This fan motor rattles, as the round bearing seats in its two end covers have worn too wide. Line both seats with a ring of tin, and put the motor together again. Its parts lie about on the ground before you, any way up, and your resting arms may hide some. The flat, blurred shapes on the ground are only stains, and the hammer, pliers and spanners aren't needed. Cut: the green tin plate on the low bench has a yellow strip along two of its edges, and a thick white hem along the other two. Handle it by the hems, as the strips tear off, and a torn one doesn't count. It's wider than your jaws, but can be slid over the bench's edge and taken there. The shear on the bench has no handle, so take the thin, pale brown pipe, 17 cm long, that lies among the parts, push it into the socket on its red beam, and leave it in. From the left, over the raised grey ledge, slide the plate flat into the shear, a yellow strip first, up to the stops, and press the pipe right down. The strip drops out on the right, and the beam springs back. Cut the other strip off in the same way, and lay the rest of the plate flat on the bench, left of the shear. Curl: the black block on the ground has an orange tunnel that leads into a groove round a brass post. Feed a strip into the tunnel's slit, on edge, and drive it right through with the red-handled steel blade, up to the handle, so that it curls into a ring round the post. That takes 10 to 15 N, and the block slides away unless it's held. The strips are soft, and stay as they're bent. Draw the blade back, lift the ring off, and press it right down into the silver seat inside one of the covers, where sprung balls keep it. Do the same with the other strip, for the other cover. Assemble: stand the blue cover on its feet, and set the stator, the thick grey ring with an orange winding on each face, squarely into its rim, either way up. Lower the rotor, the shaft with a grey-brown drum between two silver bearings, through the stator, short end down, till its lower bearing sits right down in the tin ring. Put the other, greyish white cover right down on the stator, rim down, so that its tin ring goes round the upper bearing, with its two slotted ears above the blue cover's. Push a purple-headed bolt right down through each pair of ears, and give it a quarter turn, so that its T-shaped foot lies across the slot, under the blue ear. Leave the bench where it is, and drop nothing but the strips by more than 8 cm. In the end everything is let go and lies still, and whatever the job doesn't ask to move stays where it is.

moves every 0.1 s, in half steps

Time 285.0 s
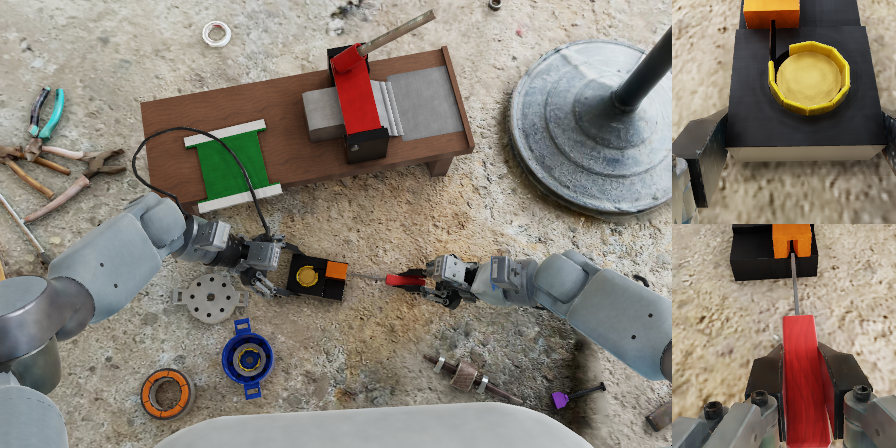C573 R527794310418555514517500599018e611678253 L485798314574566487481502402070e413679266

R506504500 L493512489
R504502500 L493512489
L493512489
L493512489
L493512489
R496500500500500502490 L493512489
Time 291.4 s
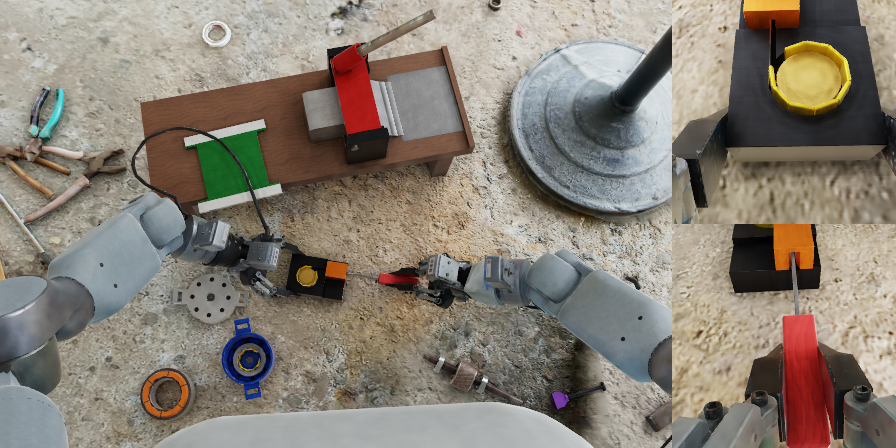C573 R524795311417553515517499599018e608681251 L485798314574566487481502402070e413679266

R514500499 L493512489
R516500497 L493512489
R518500497 L493512489
R514502499 L493512489
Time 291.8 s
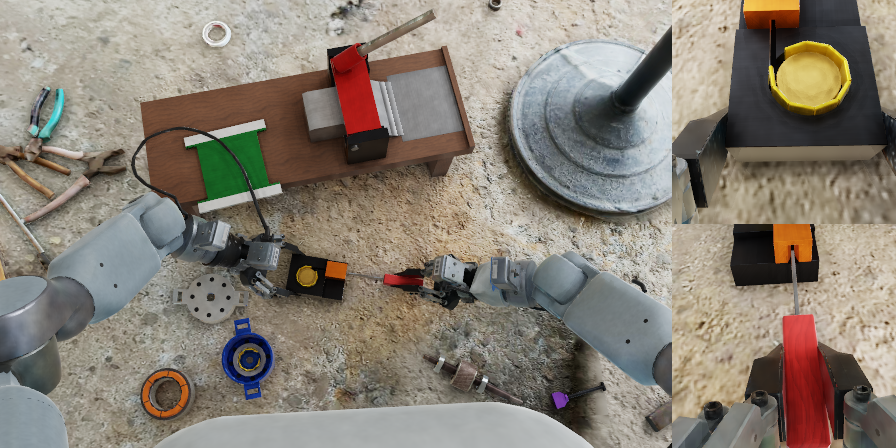C573 R526795310417553515517499599018e609680250 L485798314574566487481502402070e413679266

R508502501 L493512489
R504500500 L493512489
L493512489
L493512489
L493512489
L493512489
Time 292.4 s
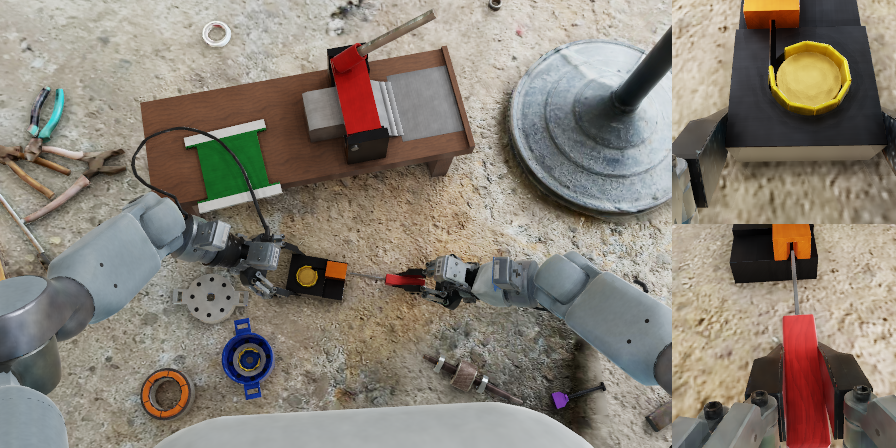C573 R527795310417553515517499599018e609680250 L485798314574566487481502402070e413679266

L493512489
L493512489
L493512489
R503508486 L493512489
R502514474 L493512489
R502516470 L493512489
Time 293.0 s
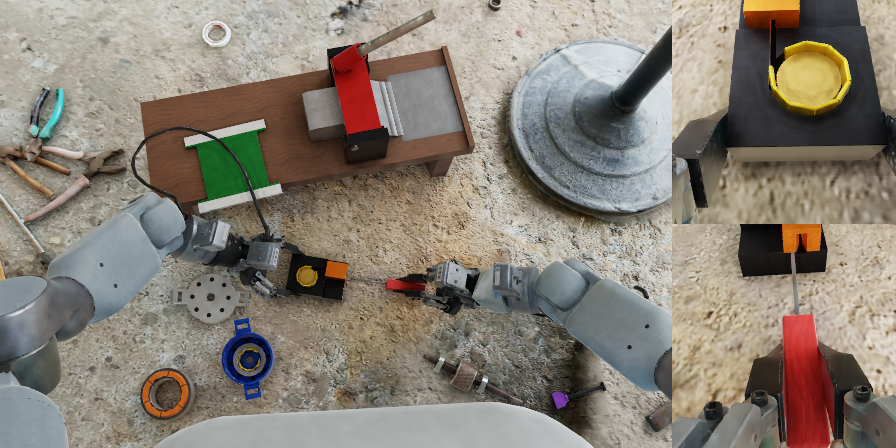C573 R527796308417553515517499598018e609681249 L485798314574566487481502402070e413679266

R502512476 L493512489
R503510482 L493512489
R503508484 L493512489
R503508486 L493512489
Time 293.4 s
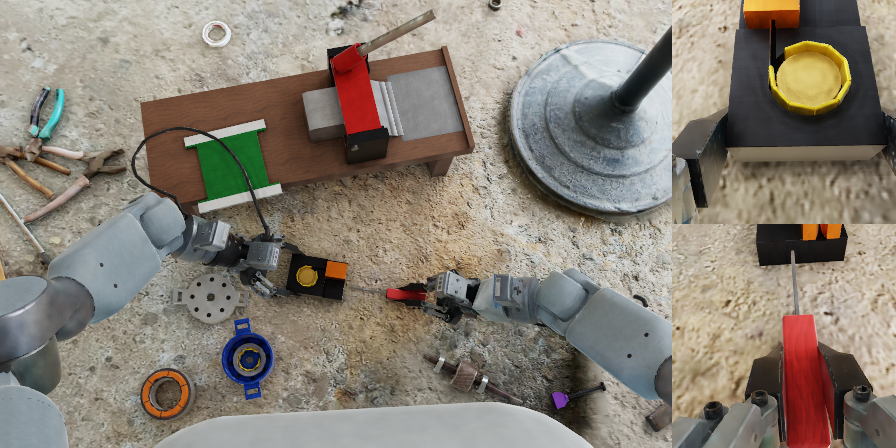C573 R527798304417553515517499598018e609681247 L485798314574566487481502402070e413679266

R501508486 L493512489
R501510486e495510484 L493512489
R501508488e495510486 L493512489
L493512489
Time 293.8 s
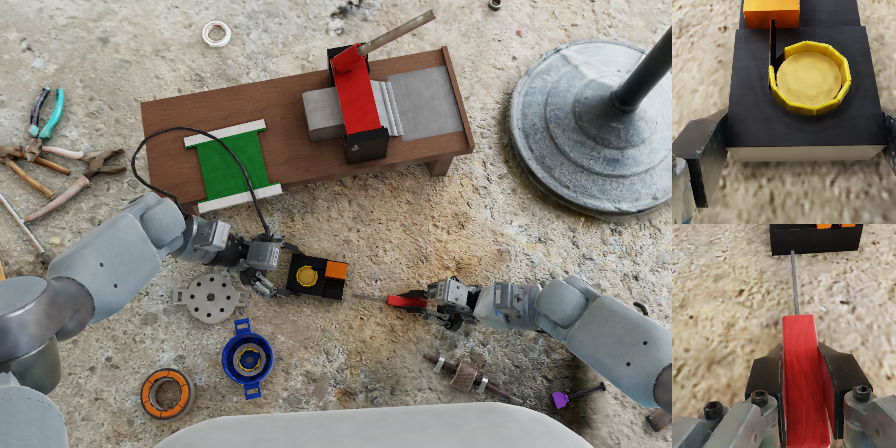C573 R528799302417553515517499599018e609682245 L485798314574566487481502402070e413679266

L493512489
R500500502500500500518 L493512489
R500500500500500500518 L493512489
R498500500500500500516 L493512489
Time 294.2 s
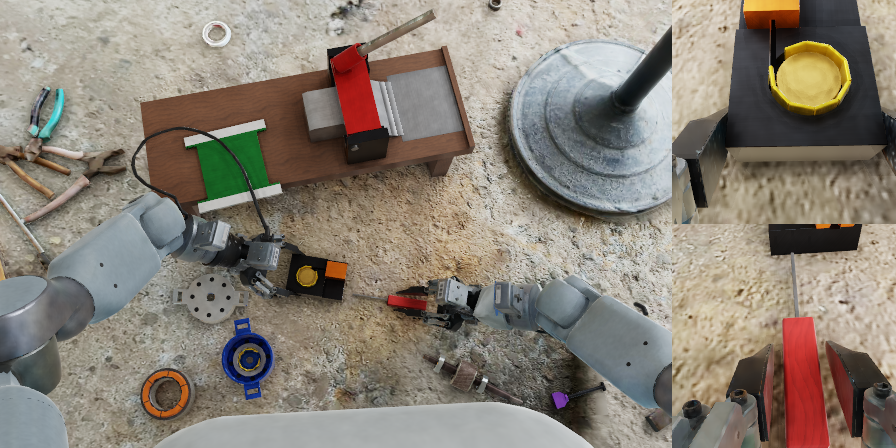C573 R528799302417553515517499599032e609682245 L485798314574566487481502402070e413679266

R500500500500500500505 L493512489
L493512489
L493512489
L493512489
L493512489
L493512489
L493512489
L493512489
L493512489
L493512489
L493512489
L493512489
R500470500 L496506494
R500440500 L500498500
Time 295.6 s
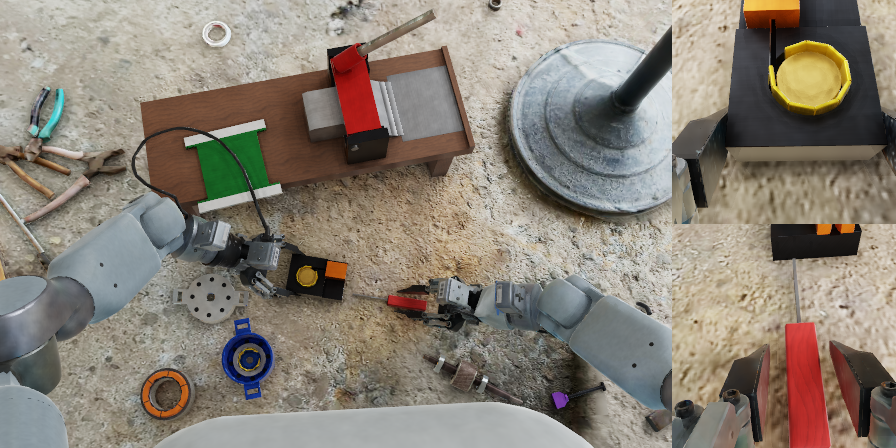C573 R528796302417554515517500598035e611681244 L485798314574566487481501402070e413679266

R496452502 L500498500498500504517
R490480499 L500500498498500502517
R494498498 L500500498500502500515
L500500498500500500505
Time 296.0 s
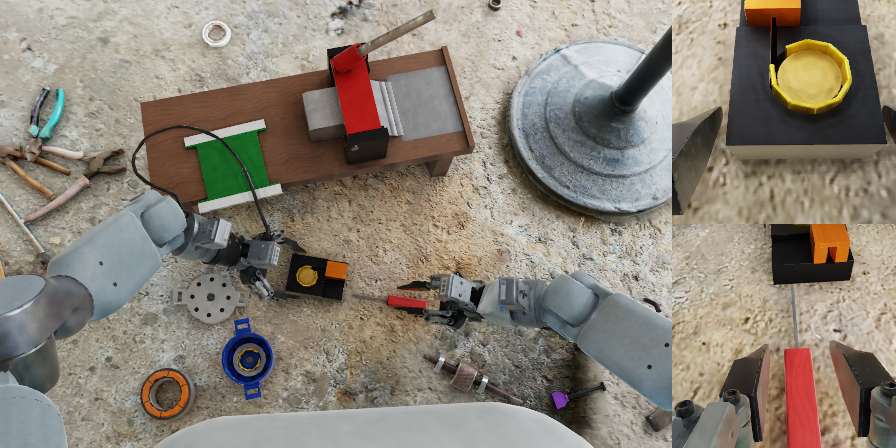C573 R528791302417553515517499599035e615678243 L485798314573567486481500402085e413679267

hold
hold
hold
hold
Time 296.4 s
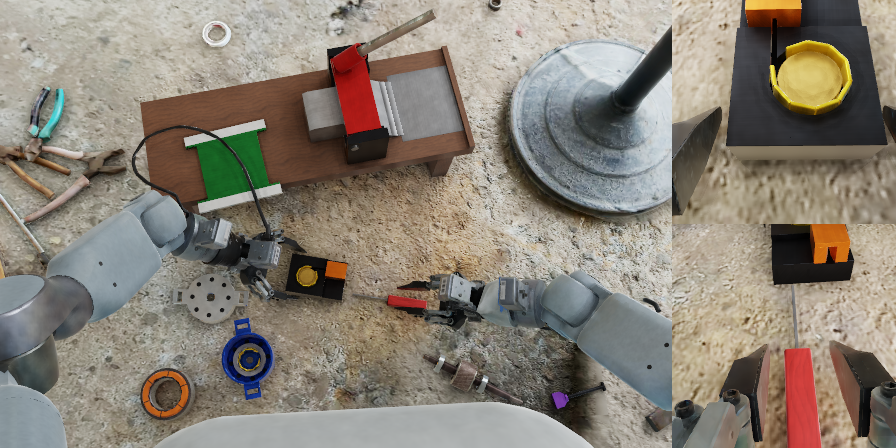C573 R528792302417553515517499599035e615678243 L485798314573567487482500402086e412679266

hold
L500482498
L500462498
L502448500
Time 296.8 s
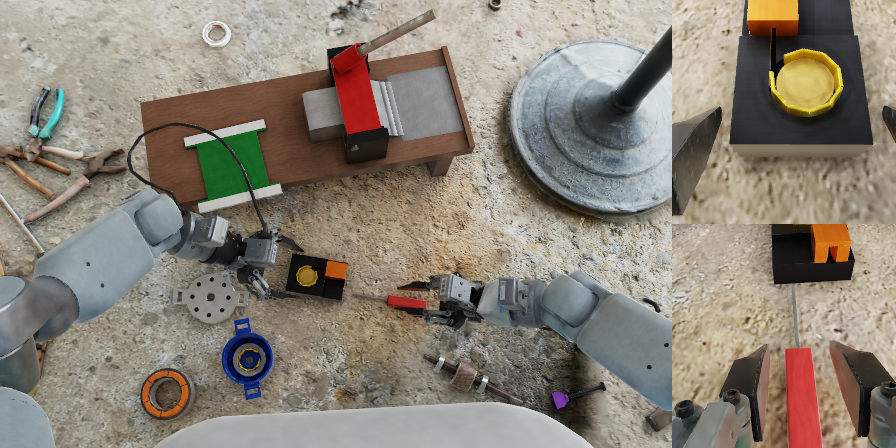C573 R528792302417553515517499599035e615678243 L484794314573568487482500402086e407676265

L508444499
L502436498500492504516
L496426500499482510516
L502432496502486506512
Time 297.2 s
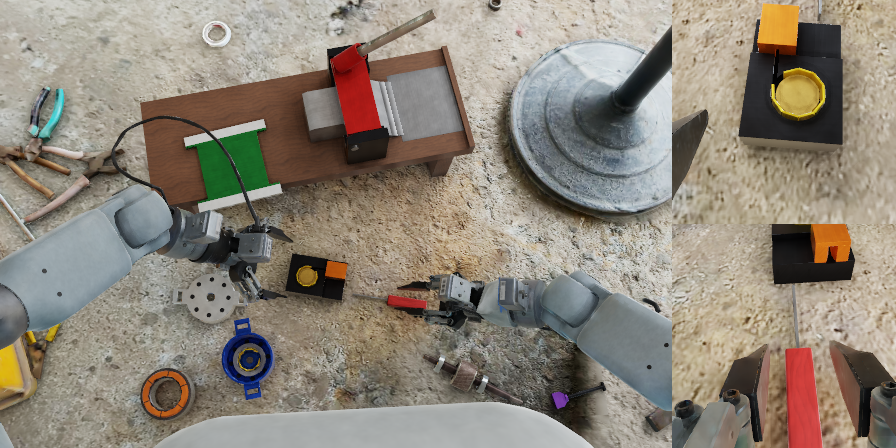C573 R528792302417553515517499599035e615678243 L481783314569572492491498400099e394668260

L489454491502488504500e453478458
L457478487500482506500e453482450
L437490483499480510500
Re497506492 L439492482499482510500
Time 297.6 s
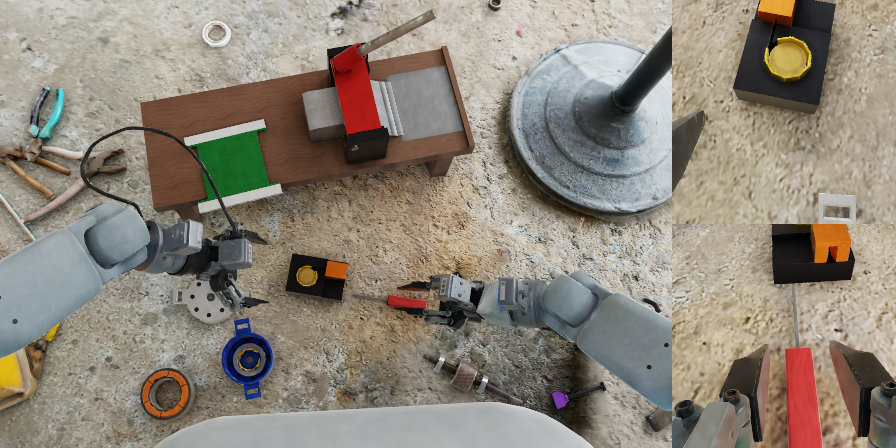C573 R528792302417553515517499599035e615678243 L470779311564577501504498400101e384663252

Re495508490 L443490486499482508500
L435496483499482508500
L461496489500488506500
L461496489500488506500
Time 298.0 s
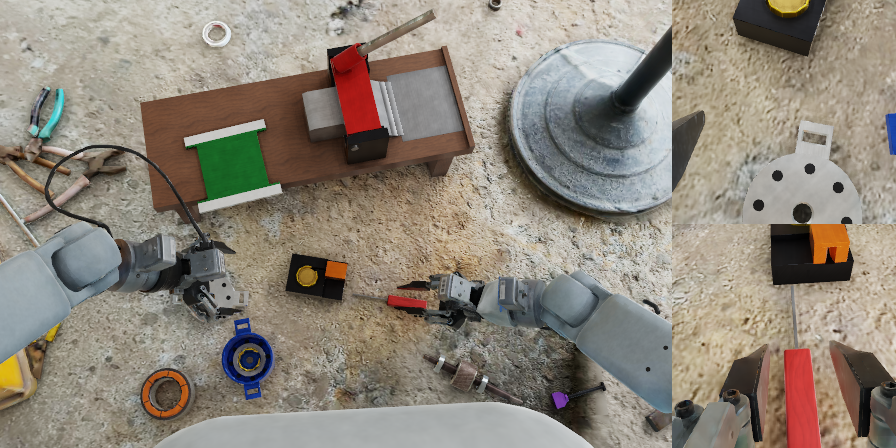C573 R527792302417553515517499598035e614678242 L459779308559580507515497401101e377657245

L452492493502486506500
L441498488499484508500
L459496491500486506500
L474508494500488506500
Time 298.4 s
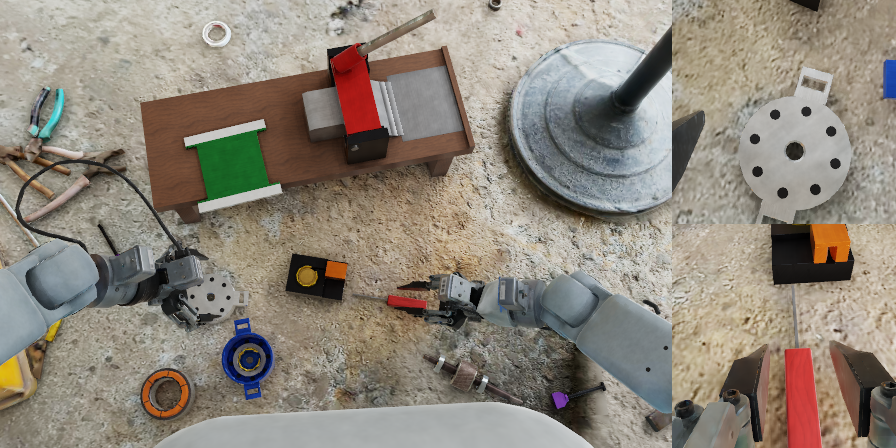C573 R527792302417553515517499599035e614678242 L448779305553584513526498403101e374653239

L486518499500490506500e501510484
L492518499500492504500e503514486
L494514504502492502500
L492514503502494502500
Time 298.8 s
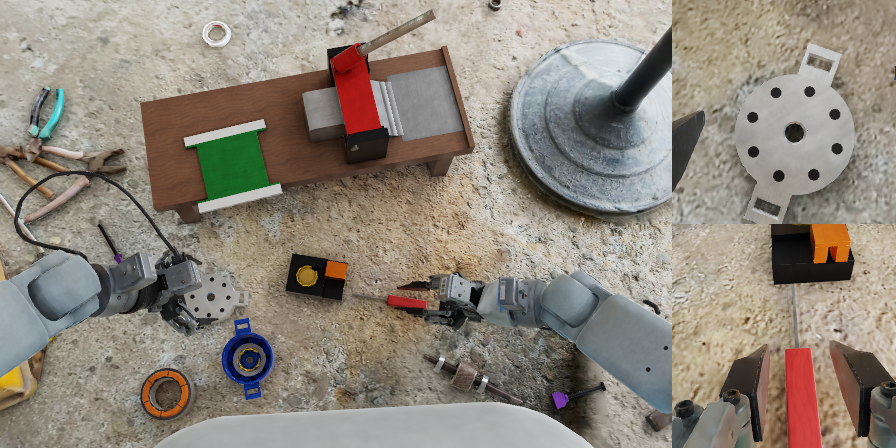C573 R528792302417553515517499599035e614678242 L446783304550585515531499405101e374655237

L494512504500494504500
L494512504500494504500
L496510504500494502500
L496510502
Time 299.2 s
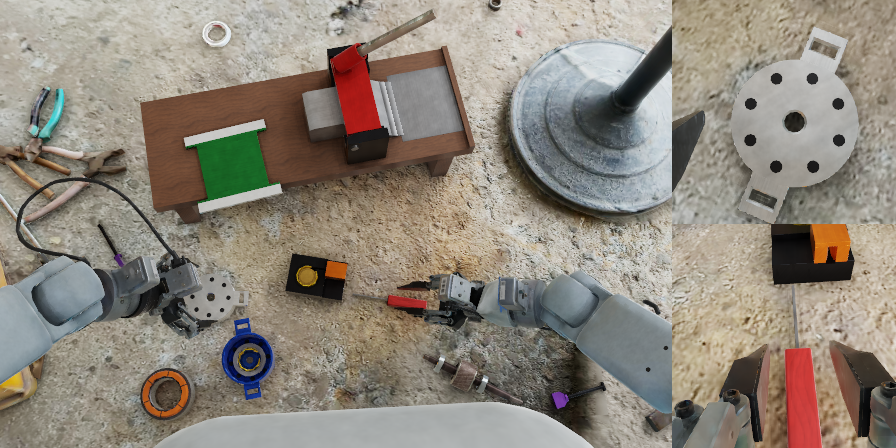C573 R528792302417553515517499599035e614678242 L444785304547587517535499406101e374656237

L496504506
L500500506
L502498506
L502498506
L502498506
L502498506
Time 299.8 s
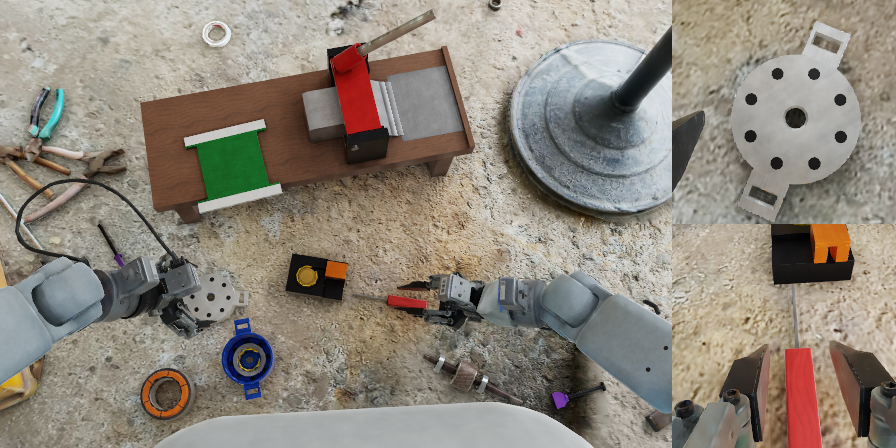C573 R528792302417553515517499599035e614678242 L444786304547587517535499406101e374656237

L502498506
hold
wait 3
L498516500500498500500
L498532500
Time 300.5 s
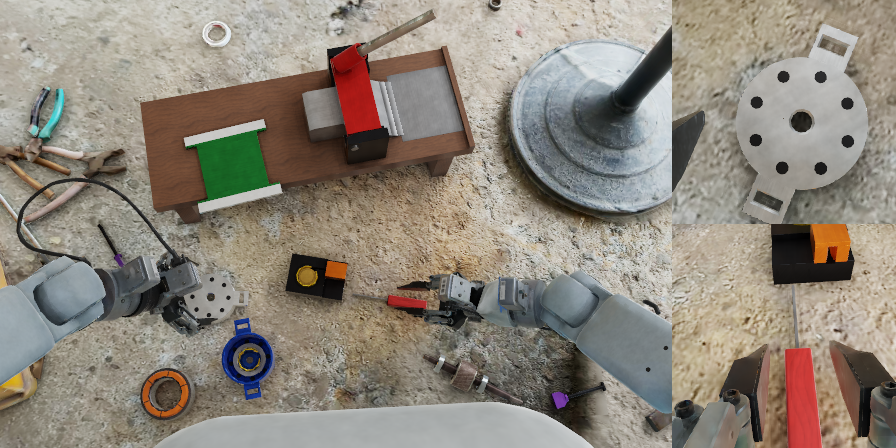C573 R528792302417553515517499599035e614678242 L444787305547586518536500407101e375657237

L498538496
L496534496500498502500
L494530494
L497520490
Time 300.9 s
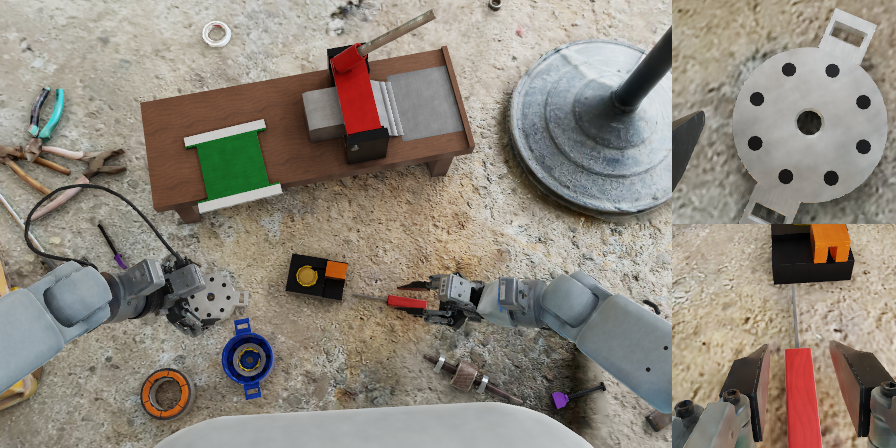C573 R528792302417553515517499599035e614678242 L444793306547586519537500407101e377661238

L497516490
L497518490
L499520490498500500500
L497522488
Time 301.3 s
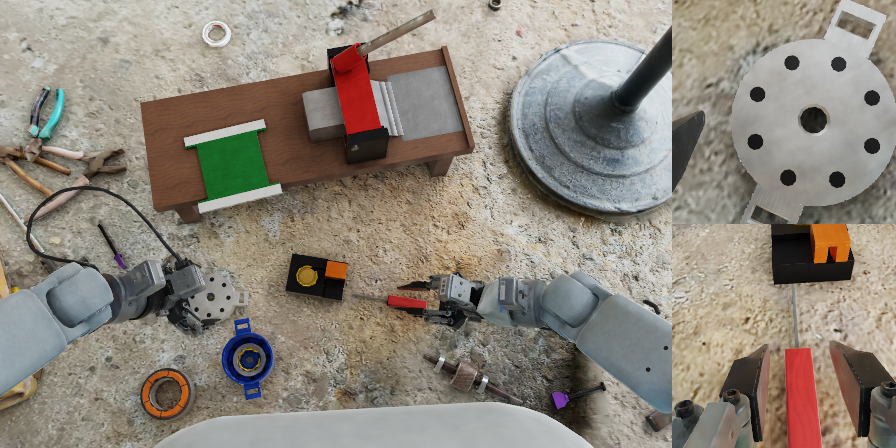C573 R528792302417553515517499599035e614678242 L444795306547586519538500407101e378662239

L499522488
L499518488
L499510490
L497506490
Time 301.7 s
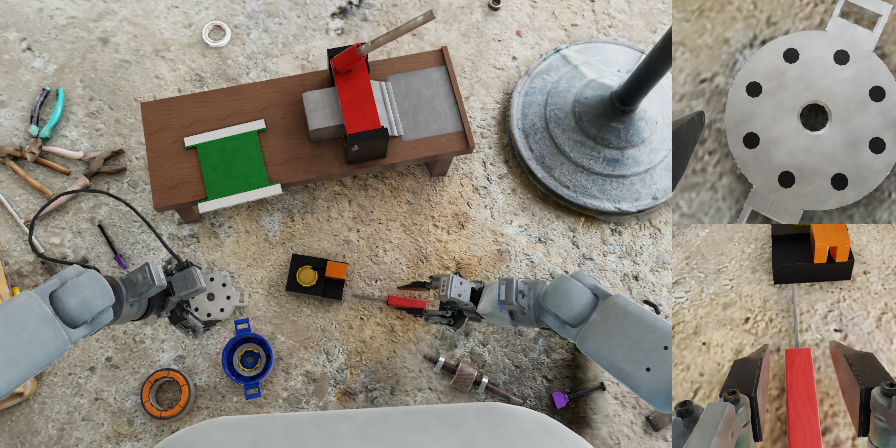C573 R528792302417553515517499599035e614678242 L444797306547586519538500407101e379663239

L499504490500500502460
L499504490500500502460
L501504488498500500460
L499504488498502500460
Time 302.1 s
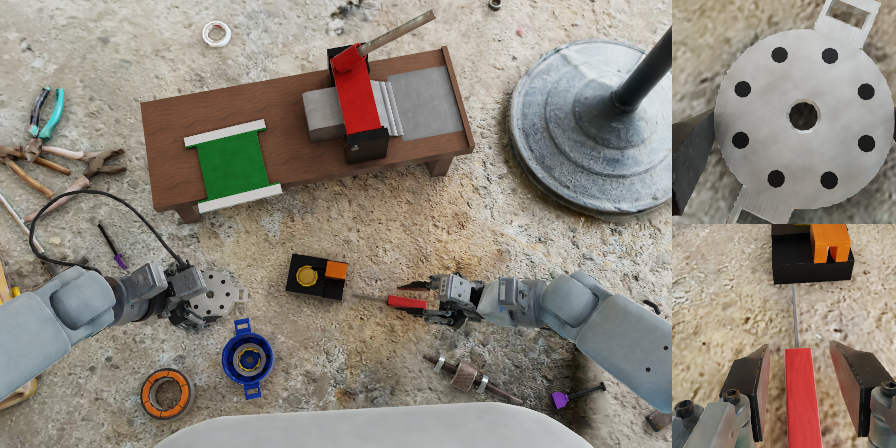C573 R528792302417553515517499599035e614678242 L444797306547586520538500408086e379663239

L499504490498502500460
L499504490498502502460
L499506490
L499506490
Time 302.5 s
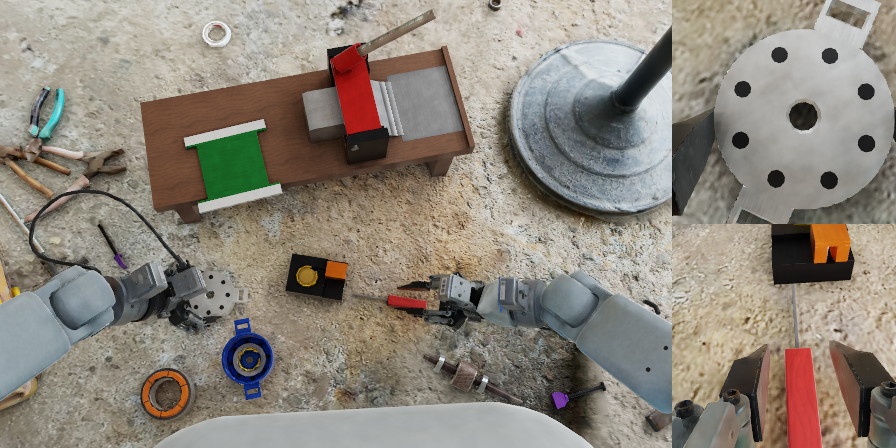C573 R528792302417553515517499599035e614678242 L444797306547586519538500408086e379663239

L499504490
L499504490
L499506490
L499506490
L499504490
L499504490
L499504490
L499506490
L499506490
L499504492
L499504492
L499504490
L499504490
L499504492
L499504492
L499504490
L499504490
L499504492
L499504492
L499504490
L499504490
L499504492
L499504492
R496470498495504516540 L511474491494498494490
R490438497490510529540 L523440492489494485490
